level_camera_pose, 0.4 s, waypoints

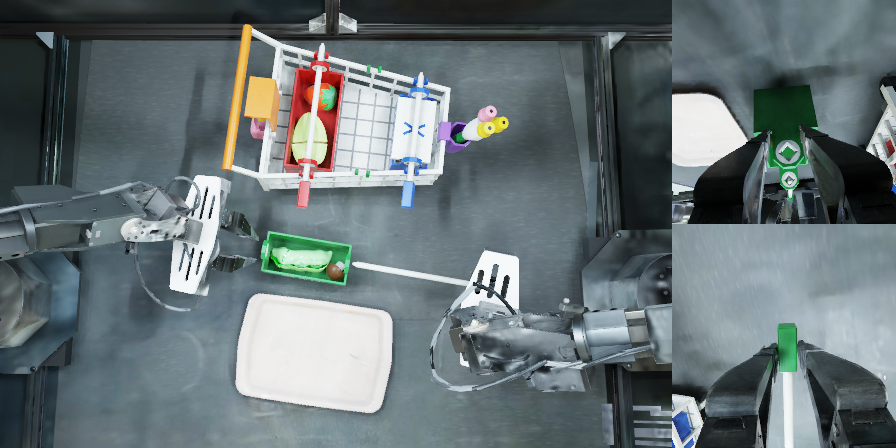R 218 786 17, 31 91 29, -16 35 -92, 13. L -116 794 73, 47 88 -8, 18 -1 98, 22. Camera 862, 1 99 14, 100 -1 0
R555697254531591529484535408013 L471698268547588492518499598022

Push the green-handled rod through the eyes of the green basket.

R553696254531591529484535408000 L473702268547588492518499598022
